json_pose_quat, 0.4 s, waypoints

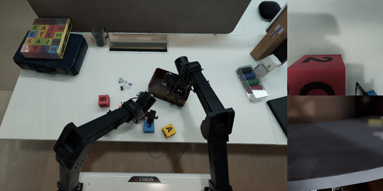R 480 -176 44, 7 1 -100, 90 -42 6, 17. L 354 21 42, 31 -9 -95, -29 -96 -1, 69. Camera 55 -1 895, 42 2 -91, 3 -100 0
{"right": {"position": [0.480, -0.176, 0.044], "rotation": [0.014, 0.843, 0.537, 0.036], "gripper": 0.017}, "left": {"position": [0.354, 0.021, 0.042], "rotation": [0.021, 0.975, -0.147, 0.164], "gripper": 0.069}}

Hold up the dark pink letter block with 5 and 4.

{"right": {"position": [0.480, -0.176, 0.045], "rotation": [0.013, 0.844, 0.535, 0.037], "gripper": 0.018}, "left": {"position": [0.354, 0.022, 0.042], "rotation": [0.020, 0.975, -0.148, 0.164], "gripper": 0.039}}
